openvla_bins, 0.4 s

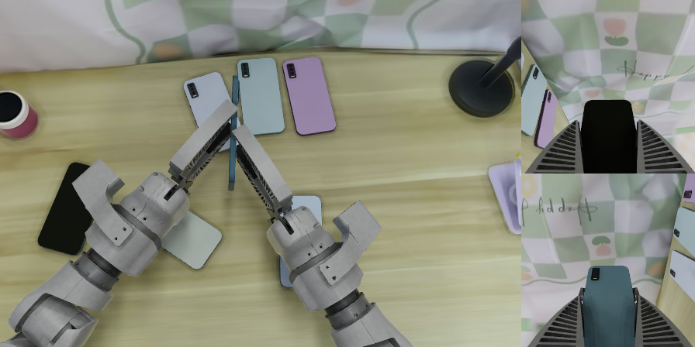R -25 -38 664, -54 -83 16, -8 24 97, 70. L -48 -71 670, 62 -75 24, 8 -24 -97, 71. Camera 773, 3 -32 -95

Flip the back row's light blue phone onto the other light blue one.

128 128 128 128 128 128 195 129 128 127 128 128 128 113
